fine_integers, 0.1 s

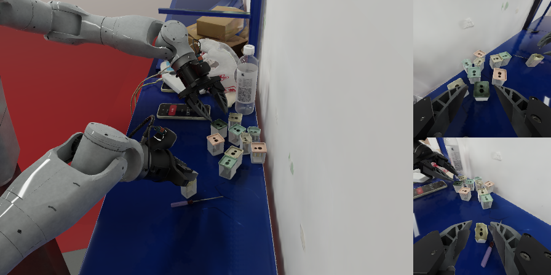R 427 -101 77, 68 40 -62, 50 -86 0, 39. L 553 119 72, 38 -69 -61, -88 -48 -1, 54. Camera 341 -704 645, 17 77 -61, 98 -22 0
42723,-10102,7675,-25457,-6857,-12392,3862,55268,11872,7208,21293,-12697,10519,5410

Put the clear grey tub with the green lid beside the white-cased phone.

42712,-10104,7656,-25460,-6858,-12391,3858,55158,11739,4104,21347,-12680,10448,5178
